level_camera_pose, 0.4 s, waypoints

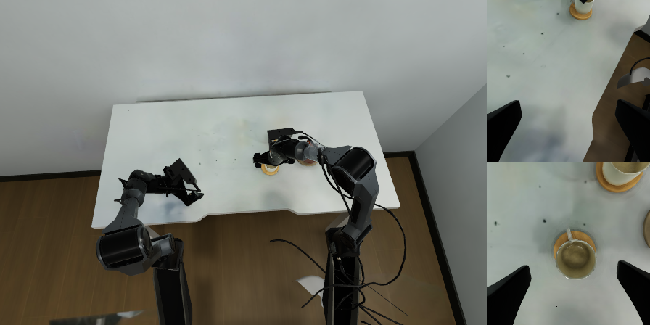R 104 995 513, -8 96 26, 99 4 14, 100. L -187 928 386, 56 77 30, 58 -11 -81, 100. Camera 1072, -1 89 46, 100 1 0
R526749378492596526599504514100 L453732347556577530558489419100

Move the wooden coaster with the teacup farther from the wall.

R526749380495595529599501512100 L446734349546582534557502418100
